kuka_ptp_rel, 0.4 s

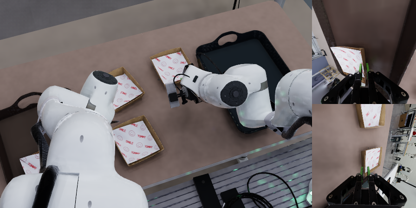R joints -51 -29 90 -145 -41 181 -4, 468 -63 65, 69 4 -72, 72 4 69, 17. L joints 13 -17 -34 -154 16 121 -36, 329 383 35, -15 47 -87, 10 -87 -48, 17. Camera -222 307 1134, 50 -19 -84, -34 -94 1

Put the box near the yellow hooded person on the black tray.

R: PTP_REL {A1 -6.59, A2 -2.40, A3 5.57, A4 1.39, A5 0.59, A6 2.80, A7 0.65}
R: GRIP(17.4)
L: PTP_REL {A1 -1.64, A2 -2.81, A3 0.14, A4 2.80, A5 -2.70, A6 -5.08, A7 2.04}
